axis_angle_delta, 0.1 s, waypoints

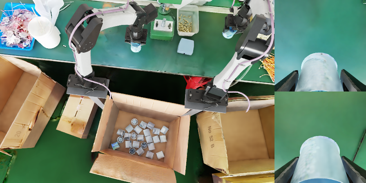R 338 -383 832, -1 0 -100, 0 -100 0, 51. L 233 84 797, 0 0 -100, -1 -100 0, 51. Camera -252 17 1702, 24 3 -97, 13 -99 0

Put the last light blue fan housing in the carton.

right rotation: -0.69 -0.53 0.50 0.2; gripper: 2.5
left position: -0.9 0.5 3.4; rotation: 0.49 0.87 0.12 1.1; gripper: 2.5
